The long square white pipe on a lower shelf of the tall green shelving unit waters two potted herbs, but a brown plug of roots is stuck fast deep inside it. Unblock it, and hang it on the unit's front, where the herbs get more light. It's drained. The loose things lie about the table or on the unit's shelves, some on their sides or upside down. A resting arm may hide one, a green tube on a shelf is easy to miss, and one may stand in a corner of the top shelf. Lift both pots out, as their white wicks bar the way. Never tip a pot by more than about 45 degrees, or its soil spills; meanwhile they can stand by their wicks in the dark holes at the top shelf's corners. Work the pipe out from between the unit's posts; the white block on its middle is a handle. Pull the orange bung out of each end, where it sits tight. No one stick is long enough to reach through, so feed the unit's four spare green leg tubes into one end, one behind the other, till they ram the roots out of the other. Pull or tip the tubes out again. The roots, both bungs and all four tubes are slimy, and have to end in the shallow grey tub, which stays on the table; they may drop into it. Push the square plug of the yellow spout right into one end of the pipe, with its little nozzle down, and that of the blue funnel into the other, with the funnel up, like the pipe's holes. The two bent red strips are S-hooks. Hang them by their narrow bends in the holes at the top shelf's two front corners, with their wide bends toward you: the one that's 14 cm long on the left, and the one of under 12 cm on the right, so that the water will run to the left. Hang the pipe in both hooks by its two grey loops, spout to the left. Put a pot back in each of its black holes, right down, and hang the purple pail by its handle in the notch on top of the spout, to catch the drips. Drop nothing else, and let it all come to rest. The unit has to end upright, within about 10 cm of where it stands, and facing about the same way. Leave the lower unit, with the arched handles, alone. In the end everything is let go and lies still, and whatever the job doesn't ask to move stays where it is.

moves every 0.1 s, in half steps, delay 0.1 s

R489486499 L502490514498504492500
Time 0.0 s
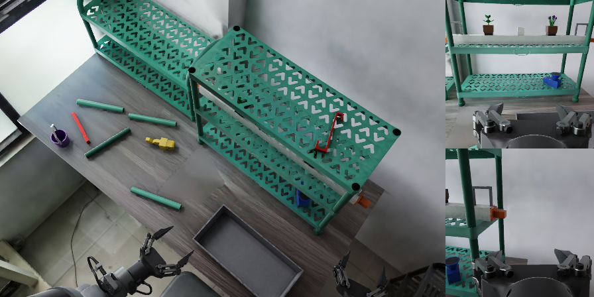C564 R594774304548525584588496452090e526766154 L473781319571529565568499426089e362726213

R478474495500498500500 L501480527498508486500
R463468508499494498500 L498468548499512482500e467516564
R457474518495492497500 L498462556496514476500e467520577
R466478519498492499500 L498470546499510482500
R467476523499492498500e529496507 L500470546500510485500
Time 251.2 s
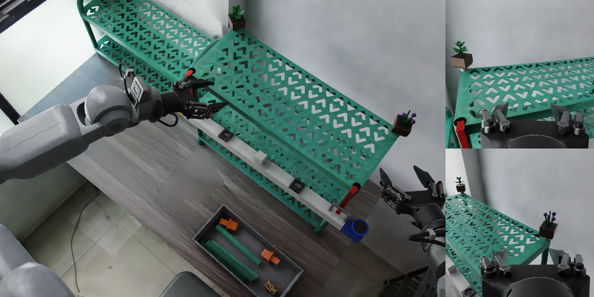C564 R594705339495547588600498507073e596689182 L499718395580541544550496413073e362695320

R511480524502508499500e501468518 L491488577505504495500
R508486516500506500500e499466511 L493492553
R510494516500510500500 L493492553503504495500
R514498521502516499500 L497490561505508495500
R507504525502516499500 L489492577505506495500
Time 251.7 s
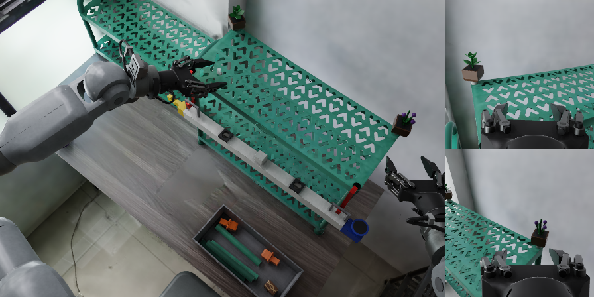C564 R597701343504546588600498497073e596684186 L498716410584536540544497410073e367697325

R497506519501510502500e498472515 L493492553503504495500
R497512521501512502500e498468517 L492494556501502496500
R510516522501520498500 L495490561503506495500
R501522529502522499500 L491488575505506495500
R495522522501514502500 L490492556
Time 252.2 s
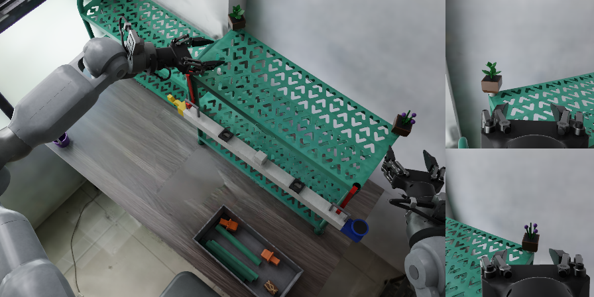C564 R600703349519544588598498481073e596680192 L497714425588531536539498408073e374699331

R495522520499512502500e497484530 L493494552501502498500
R505520517500516500500e496480532 L496492549503506495500
R501514518499514498500 L494492549503504495500
R498512517500510500500 L490494542
R500510515501508502500 L496492530501502498500
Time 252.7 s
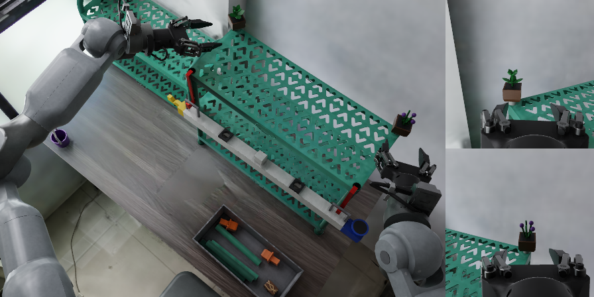C564 R600707354530544585595498468074e596678200 L496713438590528534536499407073e384699337

R504514507501506502500 L497494521
R504510507500506500500 L496498518
R506510507500506500500e497490513 L500494515502502499500
R502510508501504502500e497490513 L501494512
R505506505500506500500 L499496513
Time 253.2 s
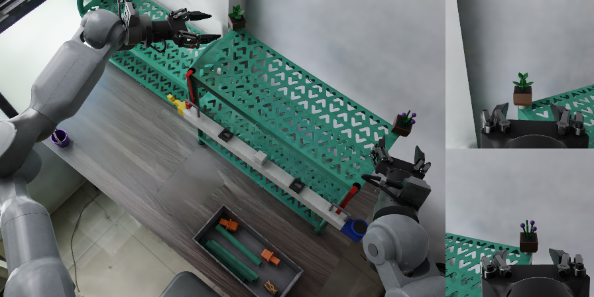C564 R600709356534543583593498463074e595677204 L495712443590527533534500406073e389699340

R505504505500506500500 L499496513501502498500
R502506506501504502500 L499496513
R505506503 L500500506
R504506501
R506504500 L501496498
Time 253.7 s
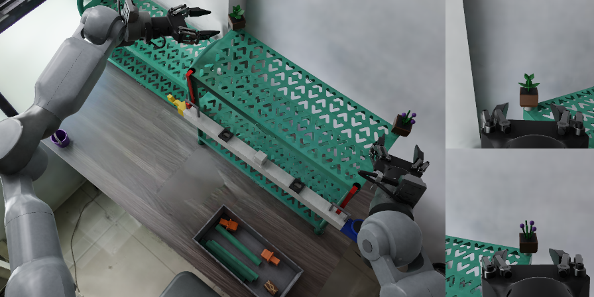C564 R600709357537543582592498460074e595677206 L495712446591526533534500406073e391699341

R506504500 L501496498
R504504499 L501496498
L503498495
L503498495
L503498497
hold
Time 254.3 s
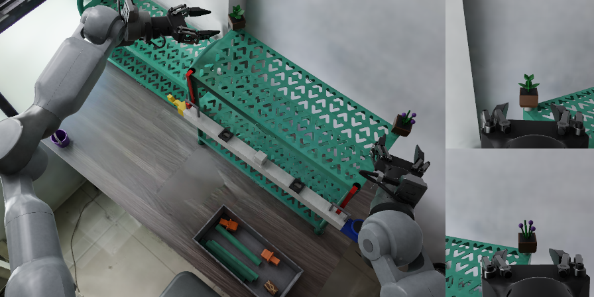C564 R601710357537543582592499460074e595677206 L495712446591525533534500406073e392699341

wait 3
R510508516502500499491 L518504504500502500491
R517514533502500499491 L534510512501500498491
R519524540502500499493 L543514515501500498494
R513520540 L537516515
R511522532 L531514515
R508514529 L522506513
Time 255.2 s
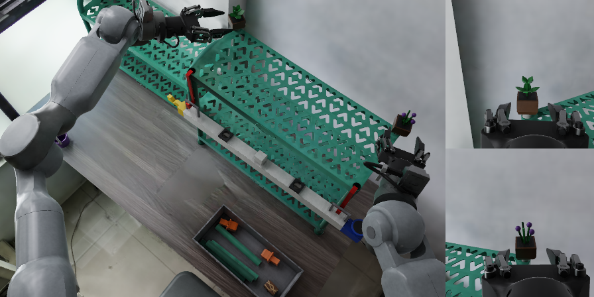C564 R605713364537542583591500459065e595679211 L504714449592524532533501406064e400700344

R506512523 L517506510
R505508517e500514515 L512504507
R502508516e499514513 L512504505
R500508515 L512502505
R500506515 L512504505
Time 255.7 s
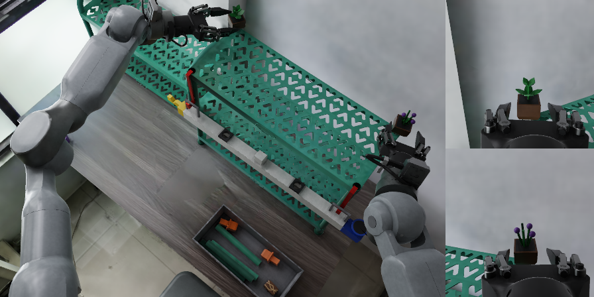C564 R607716369537542583591500459065e594681215 L509716451591524532533501406064e405700345

R502504516 L512504507
R502504514502500499500 L510504506
R498502509502500499460 L505502503502498499460
R495504503499498498460 L499500502502498499460
R497500503499498498460 L499502498500500500460
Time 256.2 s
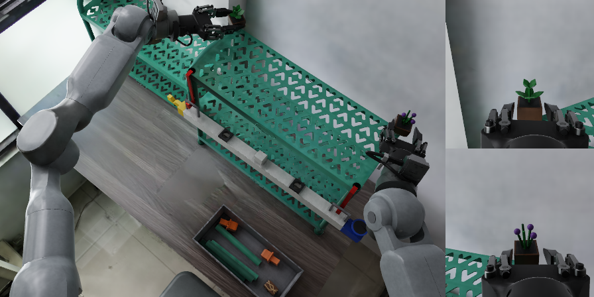C564 R608717371537541583591500459046e594682217 L511716452591524533534501406045e408700346

R498500501500500500463 L500500500498500499463
R498500501500500500463 L500500500498500499463
R498502501500500500463 L498500501500500500463
L499500498
hold
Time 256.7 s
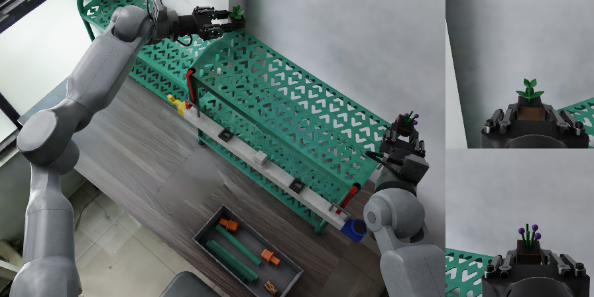C564 R608717371537541584591500460039e594681217 L511716452591524533534501406038e408700346

hold
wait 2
R498490501 L500490500
R498478501 L500480500
R496462501 L498462501
R497446503 L498454499
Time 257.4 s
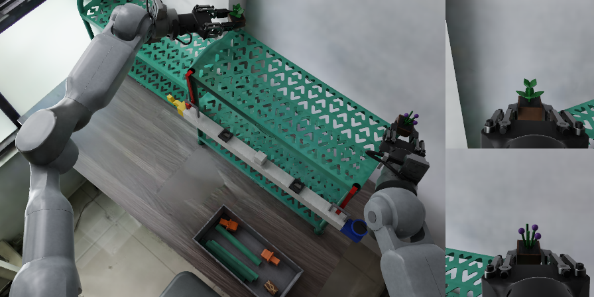C564 R608716371537542583591500460039e594681217 L511714452591524533534501406038e406699346

R484450488 L486462485
R472460472 L475474469
R460472457500496500490 L464484458
R457476447 L465490447
R456476443 L464494443
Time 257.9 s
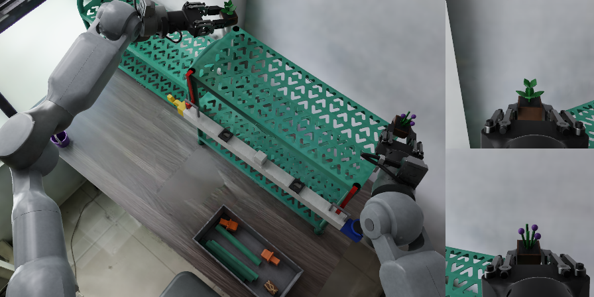C564 R601708365536542583592499460039e594678213 L504707446591524534535501406038e396698343

R473482468e505508474 L482496463e462514481
R473480468e505510474 L482494463e464514481
R463486454502498499490 L471492452
R448486445 L458492449
R469486461 L475494461
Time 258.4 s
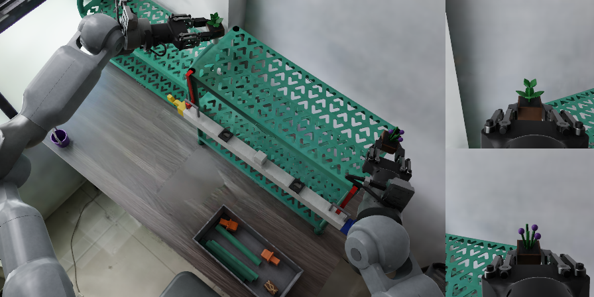C564 R591706354535542584592499461039e596679205 L496706435591524534534501406038e381700336

R469480461 L477496459
R462482450 L466494451
R451478447502498499490 L456494450
R466482464 L475494461
R467480463 L475496461
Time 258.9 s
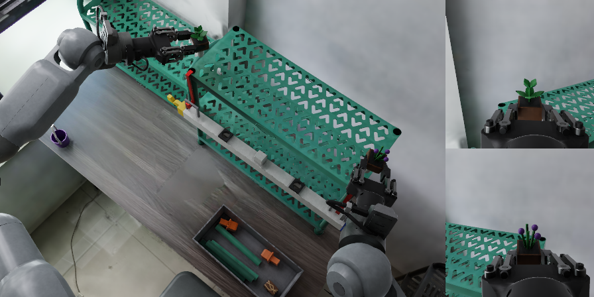C564 R581704342535542584593499462039e596679198 L487705424591524533534501406038e368697326

R460482451502498499490 L467494453
R450478445e500508469 L456494452
R469482461e501510479 L474496463
R465498470500494500490 L477504459
R456510466499492498490 L469508444
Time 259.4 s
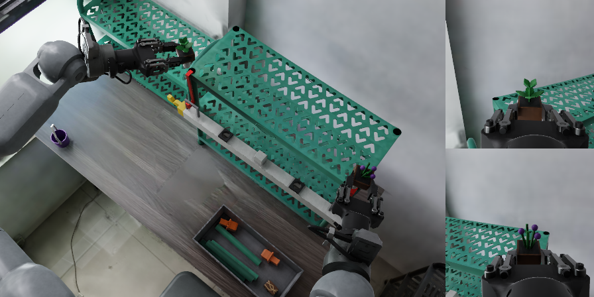C564 R572701332533541585593499464039e596680192 L478704413591524533534501406038e359694317

R456508468499494498490 L468508449
R460526490500490500490 L493524456498498501490
R463544508500484500490 L510542458498496499490
R468558511496484499490 L513548457
R471560514496484499490 L521552463498498501490
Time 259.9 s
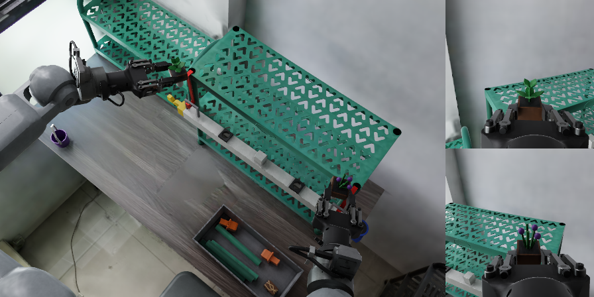C564 R561708329525542588596498474039e596682190 L475709402591523535536500407038e352689307

R470562520498482501490e503538503 L530556471498494501490e499484498
R473568524498484501490e502540508 L537562467496496501490e503488505
R486550516496490501490 L524542475
R479548516496488501490 L525540477498498499490
R475550523499484498490 L529552478498494499490
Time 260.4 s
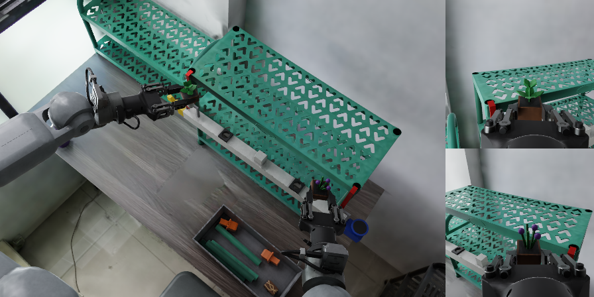C564 R554722334512543589599497487039e597689191 L481722396589524538540499408038e351687307

R471566524498482501490 L538564465
R480548518496488501490 L526544474498498501490
R484548519496490499490 L526542481498496499490
R476550527499484498490e499528519 L534550481498496499490
R475562529498482501490e499534521 L540564471496498501490
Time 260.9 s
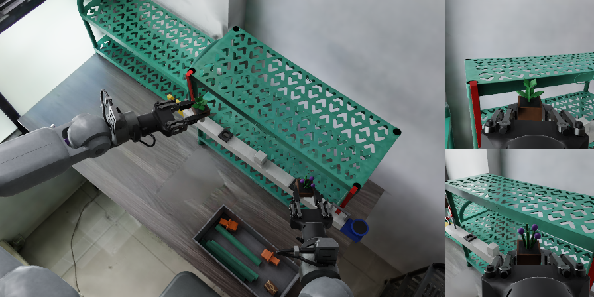C564 R548735339501544590600496501039e597693195 L488734391588524542544498410038e353689310

R486544518496490501490 L526538481
R498528523498492501490 L525528493498498499490
R500518531500490500490 L529526507
R510520530499494498490 L530530504
R505514526499494498490 L521522509500496500490
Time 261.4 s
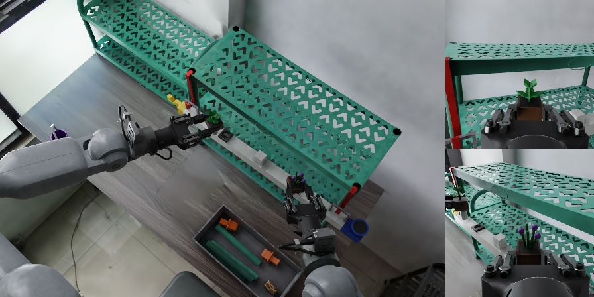C564 R545744345491546589599496512039e597697199 L496744388587524543545496411038e358694316

R501510520500494500490 L517518508
R502504514 L511512503
R506502513 L508508506
R506498513500498500490 L509506510
R508498514 L511506510
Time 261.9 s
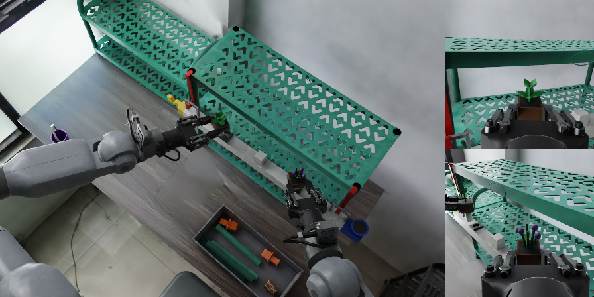C564 R546747349489546588599497515039e596698201 L500747389586524544546496411038e361697319

R508496514500498500490 L509506512
R508494516 L509504512
R510494514501498498490 L509502512
R504494509 L504498509
R501494504 L502496506
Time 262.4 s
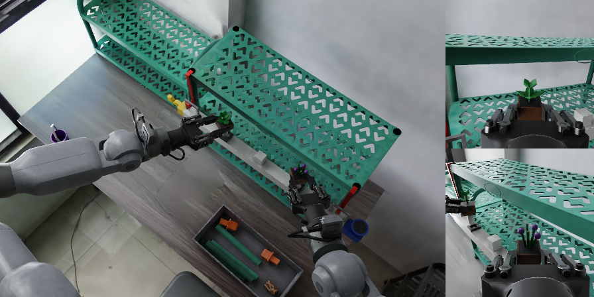C564 R548747352487546588599497516039e596697203 L503749390586525544546495411038e363699321

R501494502 L499496504
R501494502 L499496504
R501494502 L499496504
R501496502 L499496504
R501496502 L499496504
L499496504
L501496504
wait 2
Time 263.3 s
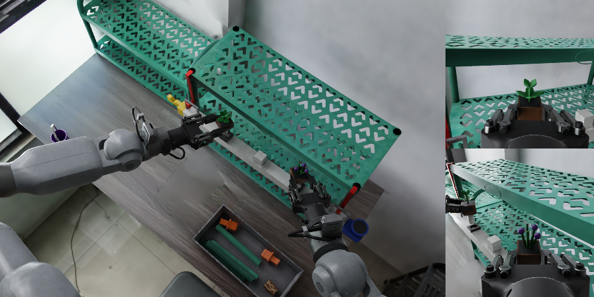C564 R548746352487546588599496516039e596697203 L503748391586524544547496412038e363699321

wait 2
R502502499 L502504499
R504504499499500496490 L501506498496500501490
R507506496 L503508497
R507506496501500496490 L503506497496500499490
R505504497 L503504497
R501502498
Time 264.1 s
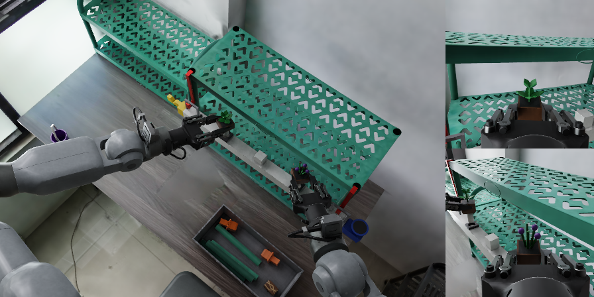C564 R549747352488547588598493517039e596697203 L503749391586525544547494412038e363700322

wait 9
R501504498 L500504500
R501506498 L500506500
R499510498 L498510501
R499512498 L498512501502500501490
R500514500 L500516500
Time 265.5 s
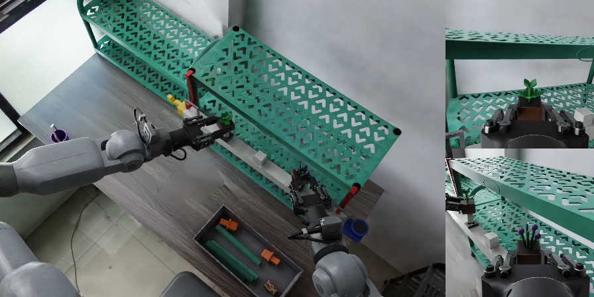C564 R549748351488546588598493517039e596697202 L503751390586526544547494412038e364700322

R500516500 L500514500
R500512500 L498510501
R500510500 L498510501
R501508502 L499510502
R501508502 L498508501
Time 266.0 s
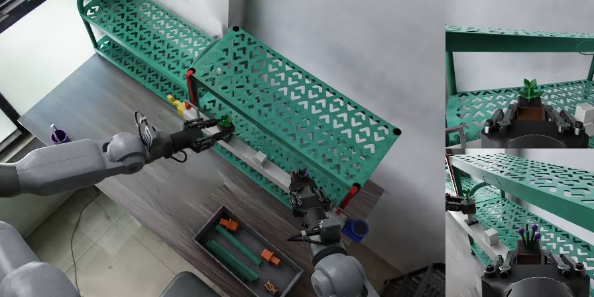C564 R549751351488546588598493516039e596698202 L503753390586526544547494412038e364701322

R501504502
hold
hold
R498508501 L500506500
R498516501 L500514500
R498528501 L500526500
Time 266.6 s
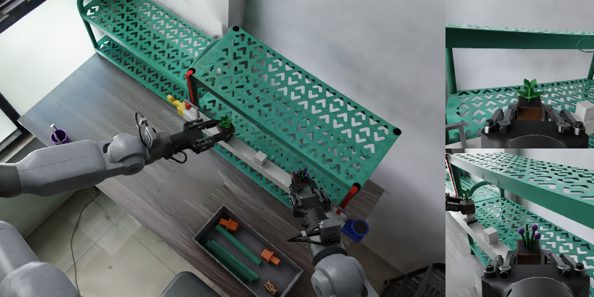C564 R549752351489546588598493516039e596699202 L503755390586525544547494412038e364701322

R498534501 L500534500
R498528501 L500526500
R498516501 L499514502
R498504501502500499524 L499504502500500500524
R498502501502500499524 L500502500500500500524
